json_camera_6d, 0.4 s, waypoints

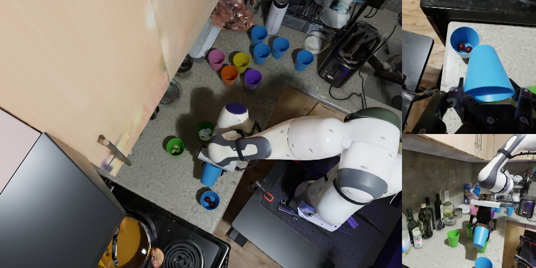R 46 141 1295, -20 66 72, -92 -39 10, 78. Camera 1424, 0 -28 -96
{"arm": {"position": [0.046, 0.141, 1.295], "rotation": [-0.347, 0.641, -0.684, -0.916, -0.387, 0.102], "gripper": 0.078}}

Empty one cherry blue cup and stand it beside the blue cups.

{"arm": {"position": [0.042, 0.140, 1.312], "rotation": [-0.302, 0.324, -0.897, -0.885, -0.444, 0.138], "gripper": 0.038}}
